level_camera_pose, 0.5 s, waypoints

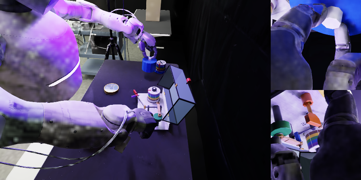R 18 529 419, 2 96 28, -97 9 -23, 78, tips -59 -48 196, -59 -144 202, -27 -77 97, -7 -80 92, 12 -87 82. L 92 501 949, 5 98 -20, 97 0 25, 15, tips -44 79 187, -43 109 193, -27 81 97, -7 82 90, 12 88 79. Camera 653, 0 63 78, 100 0 0
R505632355502596528403509477078t500500500i500500500m500500500r500500500l500500500 L523625487505598480597500525015t500500500i500500500m500500500r500500500l500500500

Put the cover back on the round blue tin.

R505632355502596528403509477080i500501500 L542619506508598481594500535000
